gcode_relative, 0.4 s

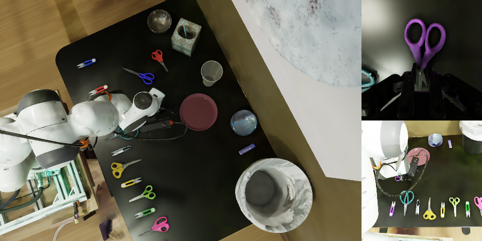R 501 13 18, 1 0 -100, 99 -17 1, 22. Camera 559 -240 1414, 4 12 -99, 93 -37 -1

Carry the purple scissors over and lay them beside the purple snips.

G91 G1 X-32.2 Y20.9 Z28.2 A-0.2 B0.1 C-11.4 S0.0
